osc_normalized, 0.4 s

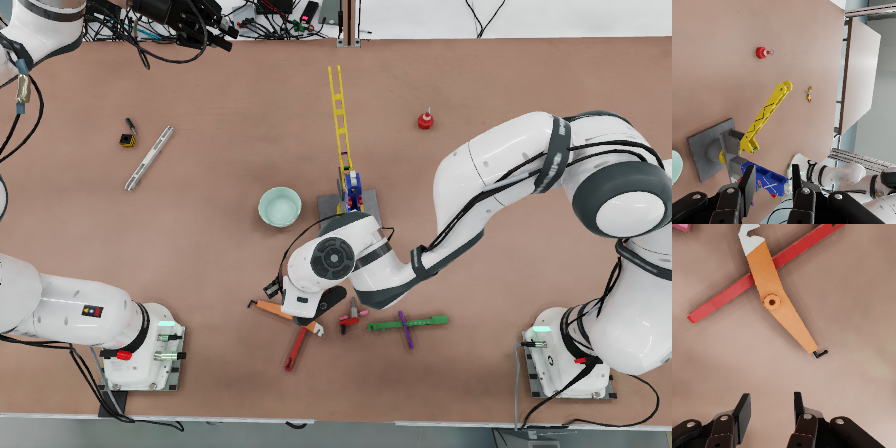R 110 162 132, 12 38 -92, -63 75 23, 41. L 520 249 462, -10 -82 -56, 2 -57 82, 34. Camera -124 9 1060, 38 3 -93, 2 -100 -3

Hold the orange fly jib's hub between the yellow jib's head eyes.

[-0.246, -0.034, -0.204, -0.029, -0.154, 0.538, 0.07, -0.001, 0.002, -0.003, 0.000, 0.000, 0.000, 0.23]
